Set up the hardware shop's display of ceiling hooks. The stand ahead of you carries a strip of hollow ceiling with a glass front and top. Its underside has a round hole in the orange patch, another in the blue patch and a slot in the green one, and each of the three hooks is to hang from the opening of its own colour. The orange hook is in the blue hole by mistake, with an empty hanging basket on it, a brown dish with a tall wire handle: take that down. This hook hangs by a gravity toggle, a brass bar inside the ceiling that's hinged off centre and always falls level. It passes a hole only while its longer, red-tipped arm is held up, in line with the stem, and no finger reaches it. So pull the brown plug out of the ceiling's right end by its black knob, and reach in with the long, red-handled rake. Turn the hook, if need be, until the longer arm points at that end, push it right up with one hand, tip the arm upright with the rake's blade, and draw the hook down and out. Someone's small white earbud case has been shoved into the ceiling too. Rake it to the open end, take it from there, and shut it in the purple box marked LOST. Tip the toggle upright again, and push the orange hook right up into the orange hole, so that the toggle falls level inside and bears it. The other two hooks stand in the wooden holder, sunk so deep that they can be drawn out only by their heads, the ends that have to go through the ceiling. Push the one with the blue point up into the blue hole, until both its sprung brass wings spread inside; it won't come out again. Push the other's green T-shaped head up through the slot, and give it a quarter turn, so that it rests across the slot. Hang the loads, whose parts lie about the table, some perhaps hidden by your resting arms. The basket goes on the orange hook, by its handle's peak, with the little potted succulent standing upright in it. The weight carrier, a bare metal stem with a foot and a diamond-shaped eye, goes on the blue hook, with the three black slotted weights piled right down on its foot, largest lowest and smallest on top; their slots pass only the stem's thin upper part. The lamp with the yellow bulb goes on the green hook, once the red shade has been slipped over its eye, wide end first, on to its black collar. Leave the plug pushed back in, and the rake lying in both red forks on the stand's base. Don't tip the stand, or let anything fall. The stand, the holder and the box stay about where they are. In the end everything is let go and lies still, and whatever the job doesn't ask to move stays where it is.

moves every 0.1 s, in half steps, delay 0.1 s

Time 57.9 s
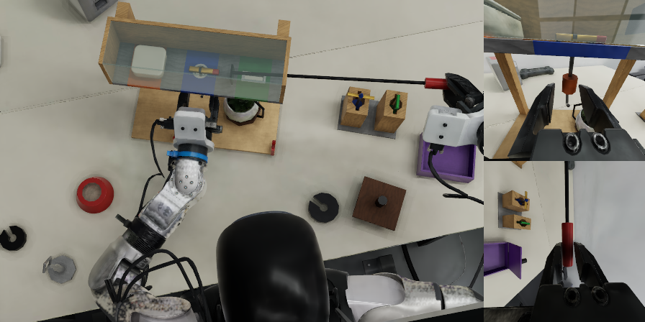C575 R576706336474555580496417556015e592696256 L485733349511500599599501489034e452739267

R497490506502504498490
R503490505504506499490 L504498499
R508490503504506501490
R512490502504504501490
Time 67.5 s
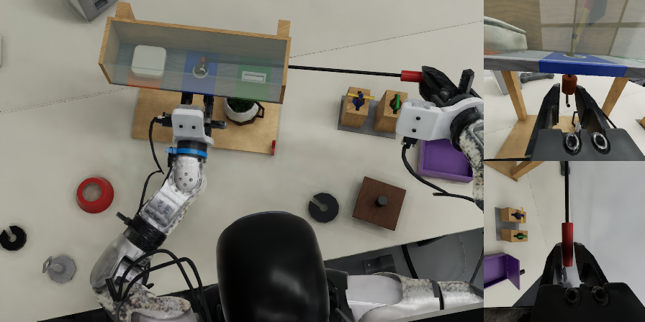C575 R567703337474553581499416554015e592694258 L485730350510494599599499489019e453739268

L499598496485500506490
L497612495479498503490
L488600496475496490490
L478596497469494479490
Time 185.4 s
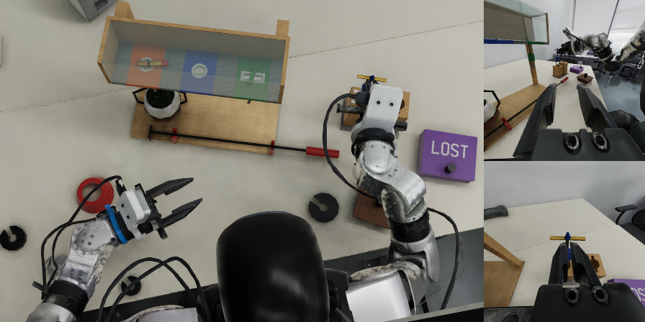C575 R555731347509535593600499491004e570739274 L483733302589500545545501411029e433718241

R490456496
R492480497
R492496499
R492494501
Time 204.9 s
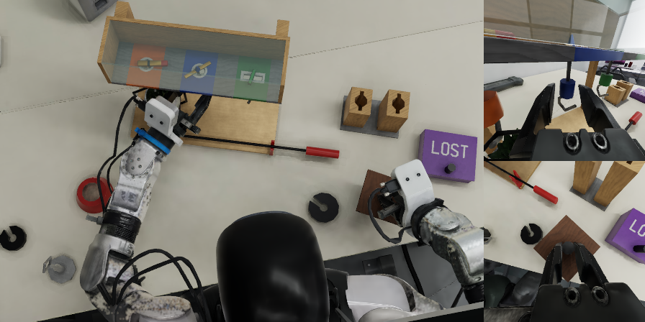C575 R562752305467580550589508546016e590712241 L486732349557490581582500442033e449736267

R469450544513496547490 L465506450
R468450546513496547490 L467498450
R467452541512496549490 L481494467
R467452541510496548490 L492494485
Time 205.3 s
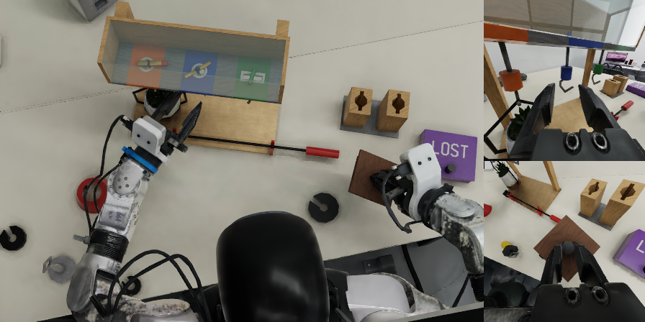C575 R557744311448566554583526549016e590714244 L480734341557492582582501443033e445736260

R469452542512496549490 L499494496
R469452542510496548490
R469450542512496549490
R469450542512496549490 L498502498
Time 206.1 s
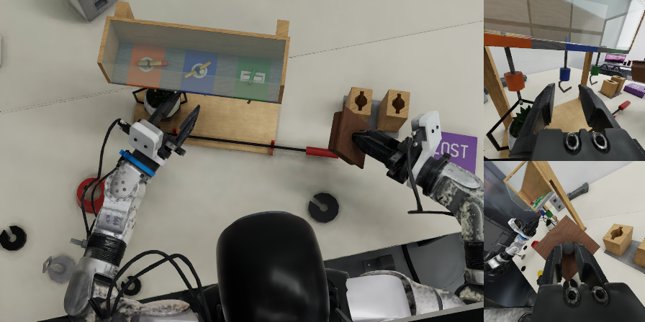C575 R547730325420523556557558558016e588722255 L480733340557490581582501443033e444736259

R472446538511496546490
R472446538513494547490
R472444538513494547490e468540548
R474446538512494549490e462540551
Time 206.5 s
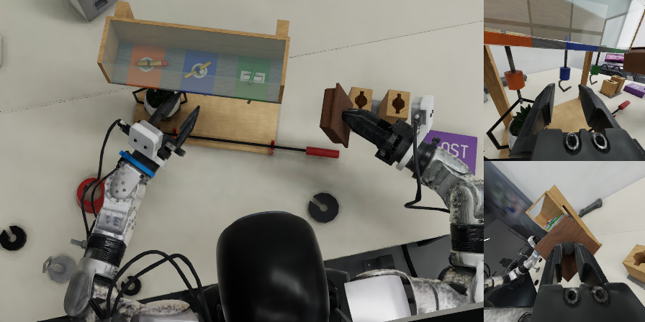C575 R543723331416498555540567563016e585728262 L480733340557490581582501443033e444736259

R474448536513494547490
R476454537511494542490
R484464526510496528490
R484466522510496524490
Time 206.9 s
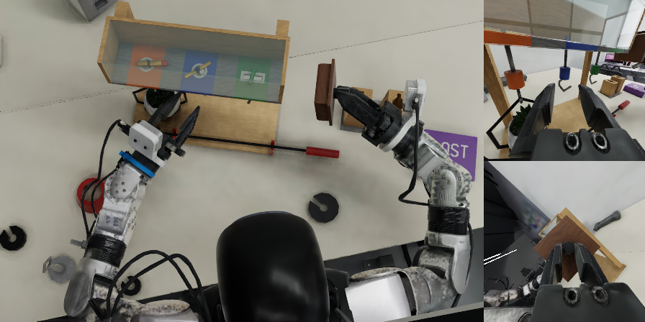C575 R538717338419474552520571567016e578734270 L480733340557490581582501443033e444736259

R483464518510496524490
R483464516511496522490
R482472511508498515490e472512522
R479474507509498509490e473512518
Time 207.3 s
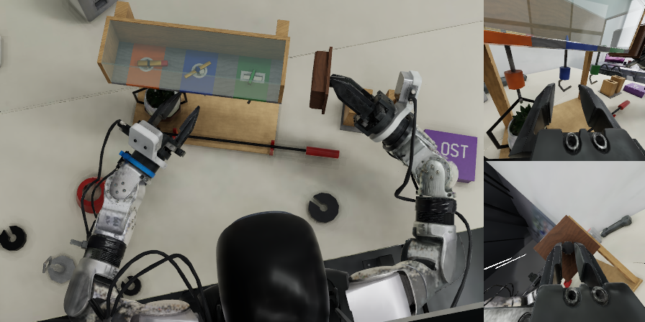C575 R536714341422463550511572569016e574736273 L480733340557490581582501443033e444736259

R477476504507498507490
R486478502508498503490
R482476499508496503490
R478476500508496501490
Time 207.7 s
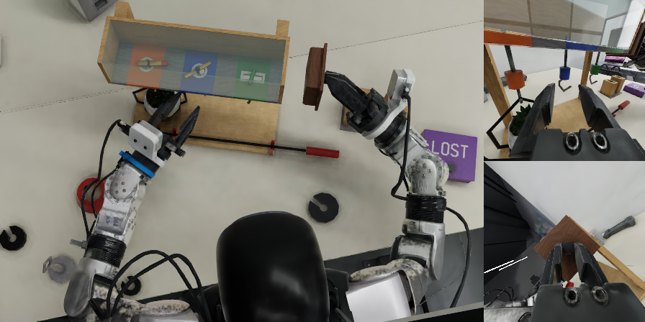C575 R534714342423461551509572569016e571738275 L480733340557490581582501443033e444736259

R474478500508496501490
R474478498508496501490
R480478499508498503490
R486476498508498503490
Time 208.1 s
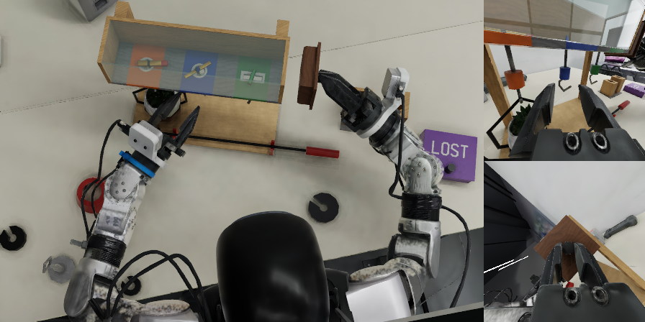C575 R532714342423461551509572569016e570739275 L480733340557490581582501443033e444736259

R488476498508496503490
R490476496508496501490
R490476496508496501490
R492478497508496501490
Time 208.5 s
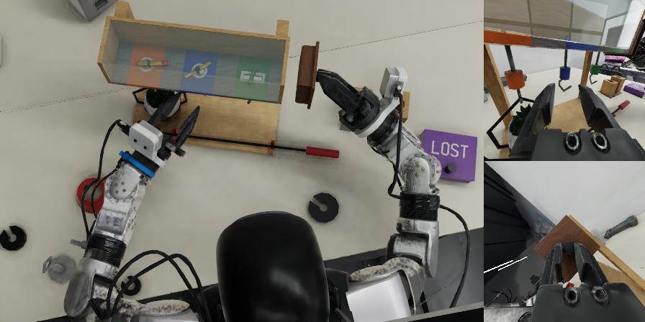C575 R531714343423461551509572569016e570739275 L480733340557490581582501443033e444736259

R490480496508496503490
R490480496508496503490
R490478496508496503490
R492478497508496503490
R492478497508496503490
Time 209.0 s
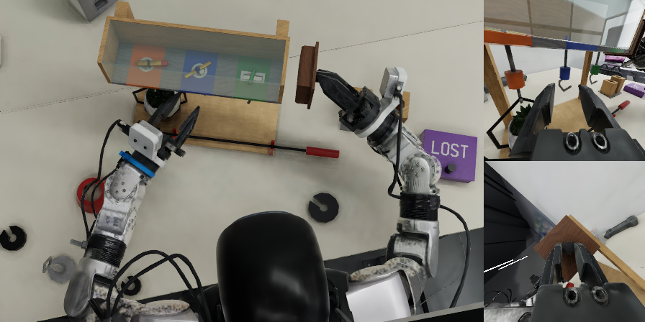C575 R531714342423461550509572569016e570739275 L480733340557490581582501443033e444736259

R492478497508498503490
R492480499508498503490
R492480499508498503490
R492480497506496503490
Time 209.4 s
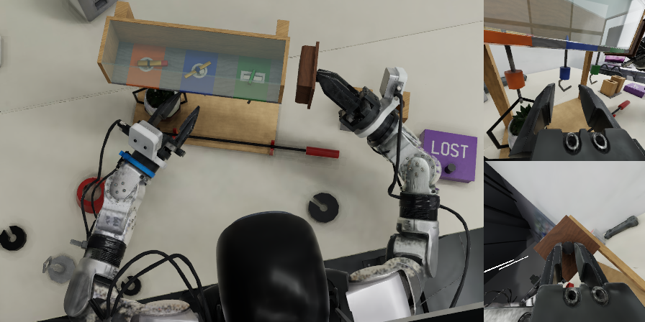C575 R531714343423461550509571569016e570739275 L480733340557490581582501443033e444736259

R490478496506496503490
R492478497506496503490
R492478497508496503490
R493476495508496503490
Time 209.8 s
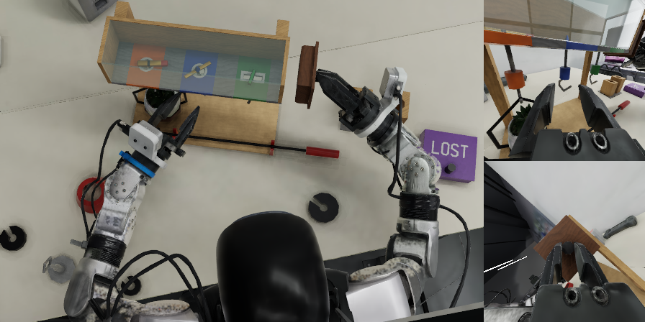C575 R531714343423461551510572569016e570739275 L479733340557490581582501443033e444736259

R493476495508496503490
R492478497508496503490
R492478497508496503490
R492478497508496503490
R492478497508496503490
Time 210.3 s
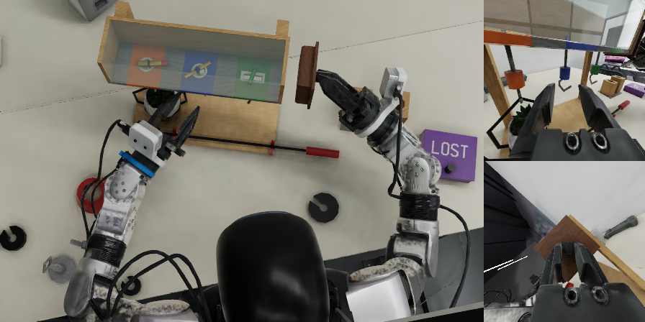C575 R531714342423461550509571569016e570739275 L479733340557490581582501443033e444736259

R492478497508496503490
R494482497506498503490
R496484499
R496484497
R494484497
R494484497
R494484497
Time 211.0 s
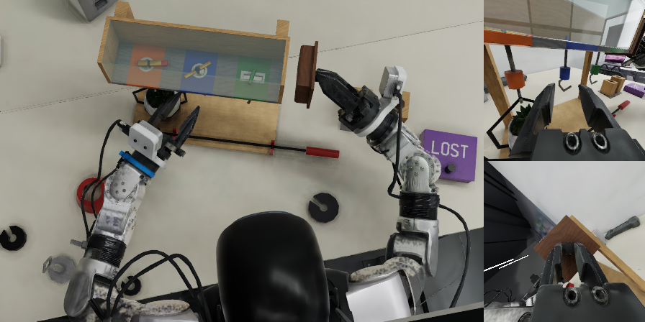C575 R531713342423460549509571570016e570739276 L479733340557490581582501443033e444736259

R496484497
R496484497
R496486497
R496486497
R496488497
R496488497
R496488497
R496488497
R496488497
R496488497
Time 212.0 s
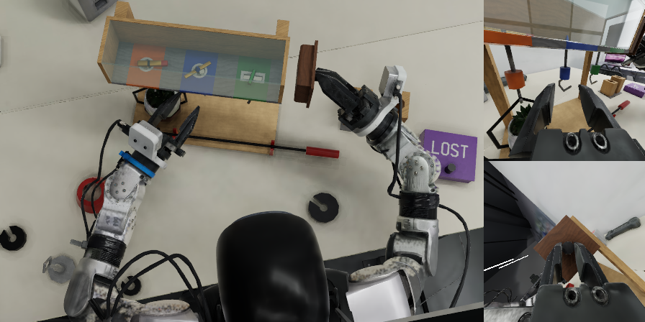C575 R531712342423460549508570571016e570739276 L479733340557490581582501443033e444736259

R498492500
hold
hold
hold
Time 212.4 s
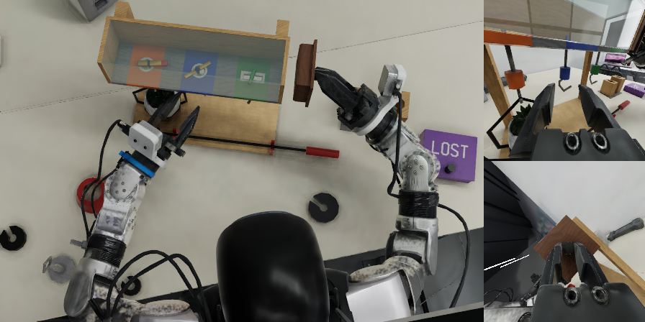C575 R530711342423458548507569572016e569739276 L479733340557490581582501443033e444736259

hold
R494500501
R488502500
R490502500
R486502500498500498490
R484504501
R486502502
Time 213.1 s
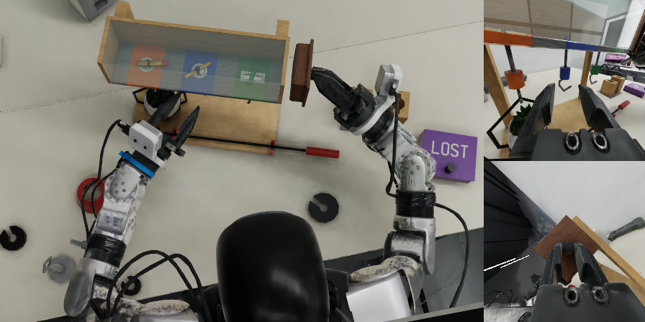C575 R529711342423459548507570571016e569739276 L479733340557490581582501443033e444736259

R492502501
R496502499
R496502499
R496502499
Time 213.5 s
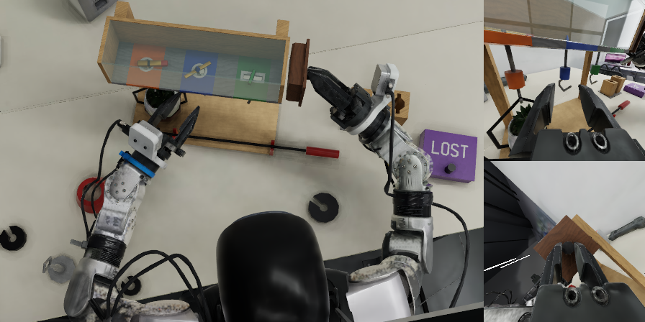C575 R527711342423459548507570571016e568739277 L479733340557490581582501443033e444736259

R498504500
R498504500
hold
hold
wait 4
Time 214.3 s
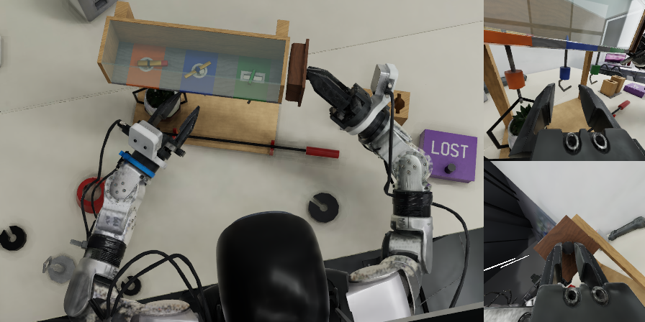C575 R527711342423459548507570571016e568739277 L479733340557490581582501443033e444736259

hold
R494502501
R488502502
R481502503
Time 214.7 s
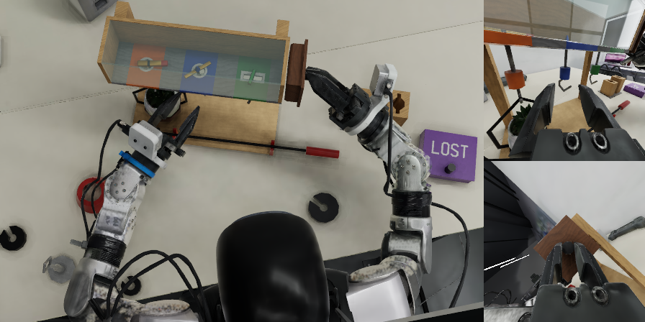C575 R527711342423459548507570571016e568739277 L479733340557490581582501443033e444736259

R481498503
R486500502
R486502502
R484502501
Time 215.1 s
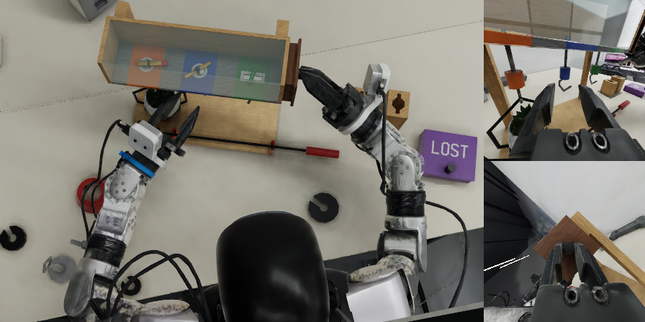C575 R524711343423458548507570571016e566740277 L479733340557490581582501443033e444736259

R486502502
R486502502
R483500503
R484502501
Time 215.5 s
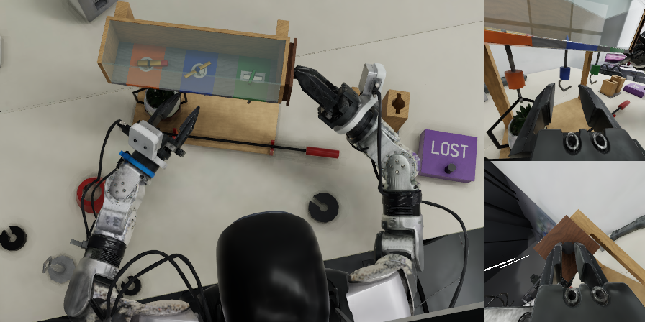C575 R522711343423458548507570572016e565740277 L479733340557490581582501443033e444736259

R489502502
R494500501
R496502501
R496500499
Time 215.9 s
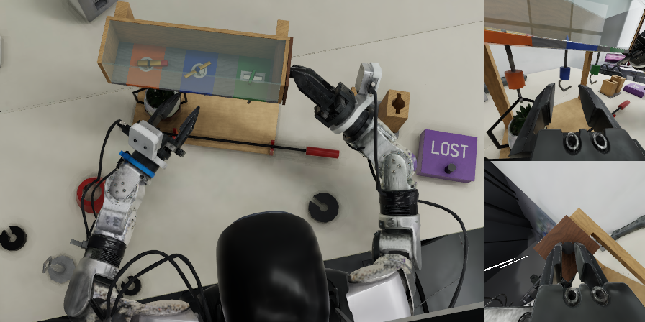C575 R521711343423459549508570571016e564741278 L479733340557490581582501443033e443735258

R496500499
R496500499
R496502499
R496502499
R496500499
R496500499
R496502499
R496500499
R496502499
R496500499498500500534 L487480482492496497500
R496502499498500500534 L473462463483490495500
R496500499498500500527 L477460466485492494500
R498502500500498500508 L484454463485492492500
L474454457482486489500
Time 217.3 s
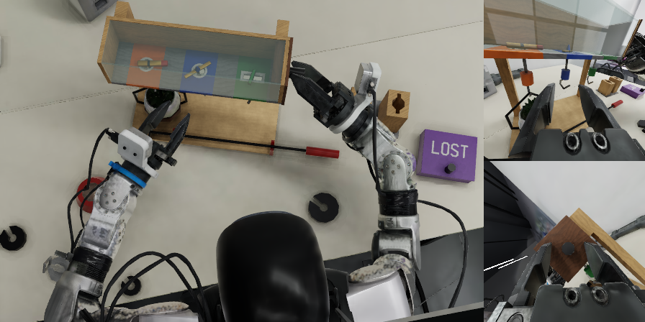C575 R521711343423459549508570571048e564741278 L475729335553497584584495446033e438730252

L466448446479484493500
R518516487 L467458442481480495500
R539528474 L463474437482474499500
R551542460502496488500 L465496440485472506500
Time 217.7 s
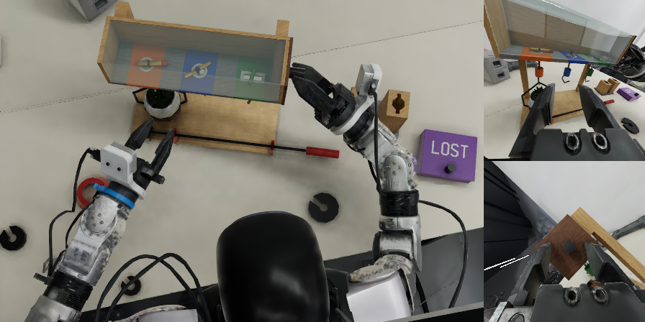C575 R522713342423459548508570571049e565741276 L469725325543510590590486458033e433719241

R548540453509492479500 L470502447492476509500
R533540457510490473500 L472514447495484515500
R522538465510492473500 L475524443495494519500
R517534470510492475500 L475530441493498521500
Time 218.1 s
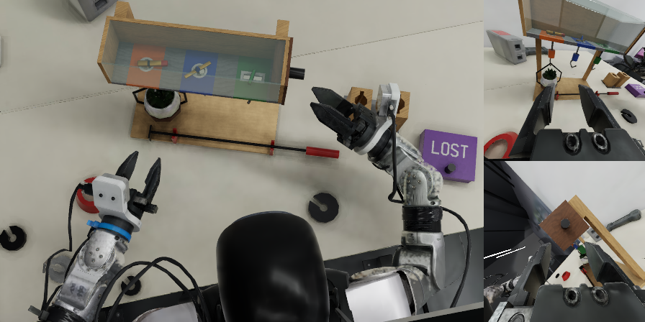C575 R530720334416466543512565575049e572739270 L463730313530522593595487472033e433711230

R513524482507496483500 L486516463497502516500
R511526483507496483500 L488522464495506515500
R513530480507494479500 L487536453491508517500
R516538474508494473500 L478554436485508518500
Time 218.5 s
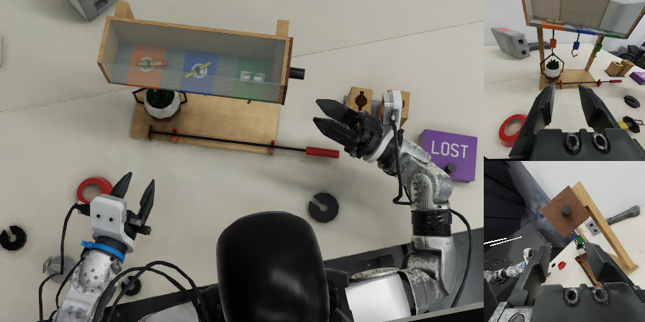C575 R531724331411474538516560579049e575737268 L461734306530527591595494471033e436708222

R513526484507496483500 L485534457490506513500
R514532478509494479500 L486534459490508513500
R519542469511492469500 L485540453488508514500
R526556462512490461500 L484536459490504513500
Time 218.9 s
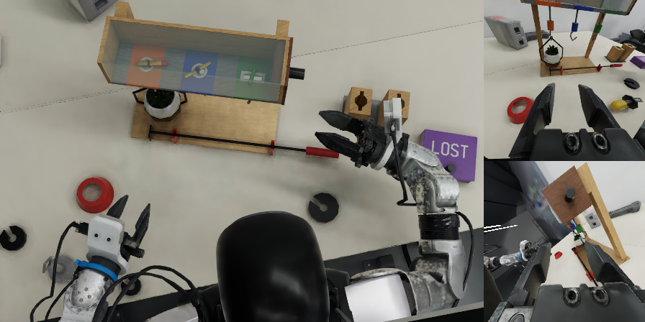C575 R533729326407484532519553583049e578735266 L459740298532535588594499467033e439706216

R525554459517488460500 L491520478495502507500
R524554461517488460500 L497508491
R525554459517488460500 L497510493
R525554459517488460500 L497508493
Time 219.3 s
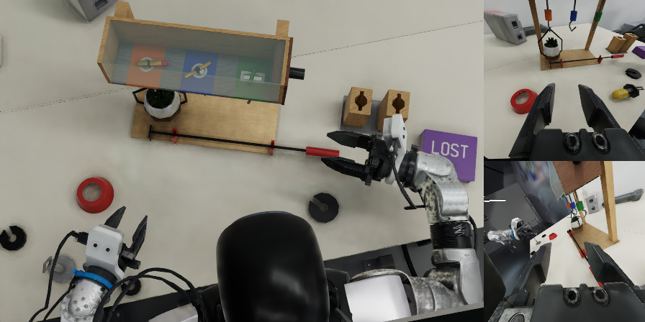C575 R536738319403504524523541588049e582732262 L458742295532538587594502465033e441706214

R527554460517488460500 L497508493
R527554460517488458500 L497510493
R527554460517488458500 L497510493e497488504
R527554460519488458500 L497510491e497488504
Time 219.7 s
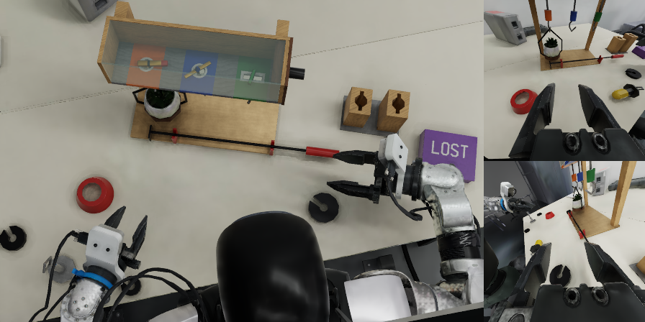C575 R540747312405524517524527593049e585729257 L458742295532538587593502465033e441705214

R526552462517488460500 L495508491
R520536475513492472500 L493508493
R517530480510494475500 L493508493
R517530480510496477500 L495508495
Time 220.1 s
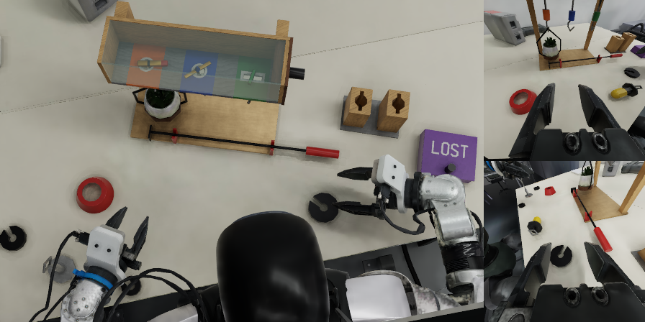C575 R542754306410541513520513597049e586727253 L458742295533538586593502464033e440704215

R520532479508496477500 L495508495
R517526482507496481500 L495510493
R514518490504498486500 L495508493
R513516492502500488500 L495508493
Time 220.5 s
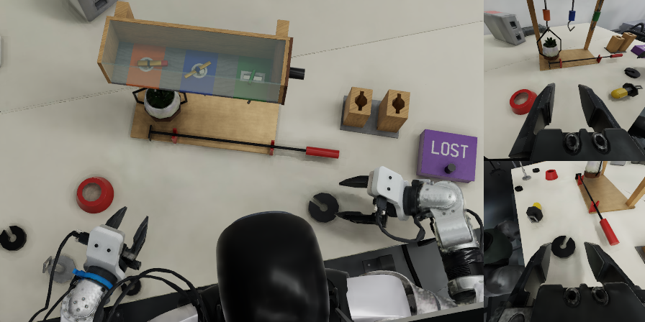C575 R543758303414550512517507598049e586726251 L458742295533538587593502464033e440704215

R513516492502500488500 L495508493
R514518488502500488500 L495508493
R514518488504498488500 L495508493
R514518488504500486500 L497506495
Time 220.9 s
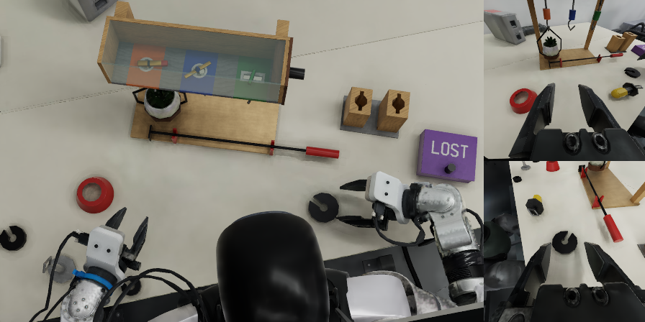C575 R544760301417554511516504599049e587726250 L458743294532539586593502464033e440704215

R513514492502500490500 L496506497
R511510494501502492500 L498504500
R511506498
R511504498
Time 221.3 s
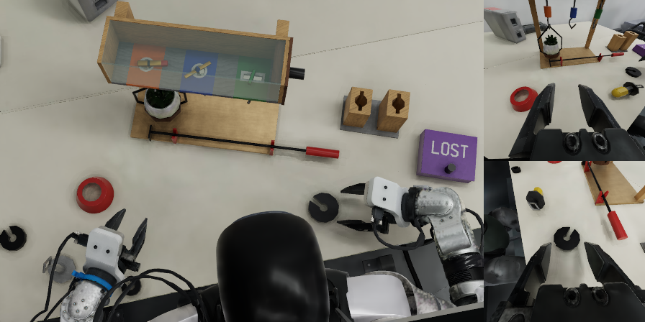C575 R545761300419557511514501599049e587725249 L458743294532539586594502465033e440704215

R510504500
R510504500
R510504500
R510504500
R510504500
R510504500
R510504500
